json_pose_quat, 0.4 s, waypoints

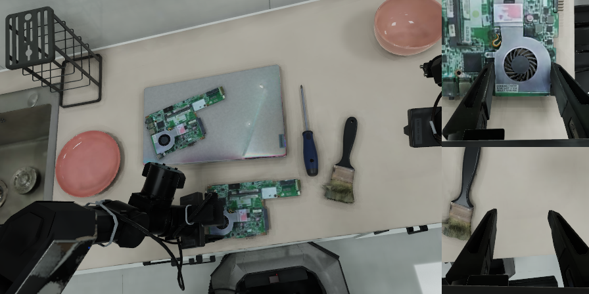R 316 -315 158, 37 -5 -93, -14 -99 0, 44. L 245 82 26, -6 -56 -83, -100 8 1, 50. Camera 143 -42 720, 36 12 -93, -15 -97 -18
{"right": {"position": [0.316, -0.315, 0.158], "rotation": [0.011, 0.980, -0.071, 0.188], "gripper": 0.044}, "left": {"position": [0.245, 0.082, 0.026], "rotation": [0.220, 0.649, -0.701, 0.195], "gripper": 0.050}}

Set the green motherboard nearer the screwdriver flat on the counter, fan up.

{"left": {"position": [0.246, 0.081, 0.016], "rotation": [0.220, 0.647, -0.701, 0.202], "gripper": 0.009}}
